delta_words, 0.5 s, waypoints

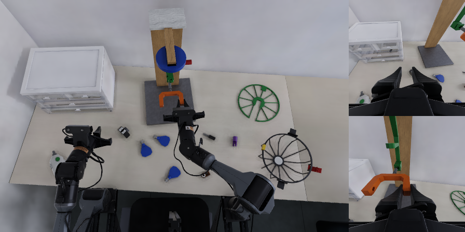R 46 811 386, -9 26 96, 100 -1 10, 16. L -292 800 262, 2 60 80, 100 0 -3, 25. Camera 1088, 2 93 37, 100 -2 0

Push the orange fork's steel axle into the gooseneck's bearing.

R right 3 down 1 away 5 tipnear 1 close 16 L right 0 close 1
